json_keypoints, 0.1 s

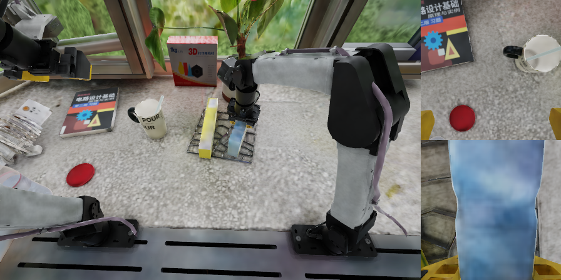R 353 -94 77, 18 -7 -98, -33 -95 1, 32. L 276 355 315, 49 -1 -87, 2 -100 2, 94. Camera -91 -2 560, 60 3 -80, 3 -100 -1
{"right": {"points": [330.7, -85.1, 194.4, 361.3, -69.1, 76.6, 344.3, -118.2, 77.0]}, "left": {"points": [217.2, 356.1, 419.0, 277.3, 298.1, 315.7, 275.2, 412.0, 313.4]}}

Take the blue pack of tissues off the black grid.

{"right": {"points": [330.9, -84.9, 194.6, 360.7, -71.6, 76.8, 345.6, -115.3, 77.1]}, "left": {"points": [217.2, 356.1, 419.1, 277.4, 298.1, 315.9, 275.3, 412.0, 313.5]}}
